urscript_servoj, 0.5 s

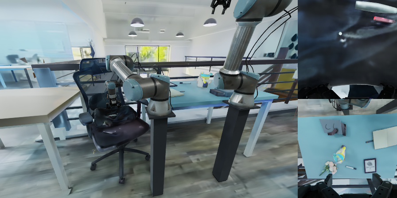R joints 74 -104 54 -57 -87 -15, 350 -262 664, 29 -3 -96, 2 100 -3, 87. L joints 110 -16 53 43 92 189, 578 655 -222, 16 2 -99, -19 98 -1, 88. Camera -661 506 350, 92 -18 -34, -19 -98 0
servoj([1.2836, -1.8175, 0.9491, -0.9905, -1.5197, -0.2696]) # right
rq_move(2) # right
servoj([1.9234, -0.2773, 0.9322, 0.7573, 1.6052, 3.3016]) # left
rq_move(0) # left

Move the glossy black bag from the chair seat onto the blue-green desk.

rq_move(0) # right
servoj([1.9241, -0.2809, 0.9309, 0.7687, 1.5995, 3.2949]) # left
